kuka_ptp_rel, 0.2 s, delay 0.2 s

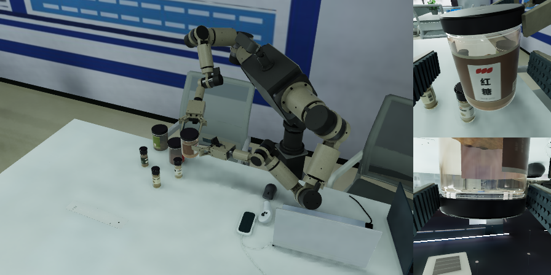R joints 45 99 127 90 148 38 -24, 457 46 239, 48 81 -34, -86 51 0, 72. L joints 18 70 121 111 124 46 10, 442 105 214, 56 -82 -13, -83 -56 -2, 75. Camera 927 1531 1276, -29 -77 -56, -94 35 0

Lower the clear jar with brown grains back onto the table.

R: PTP_REL {A1 0.37, A2 -0.13, A3 -0.02, A4 -0.23, A5 0.43, A6 -0.26, A7 0.11}
R: GRIP(31.9)
L: PTP_REL {A1 1.37, A2 2.45, A3 -0.49, A4 -0.14, A5 4.19, A6 -0.42, A7 -0.84}
L: GRIP(75.5)
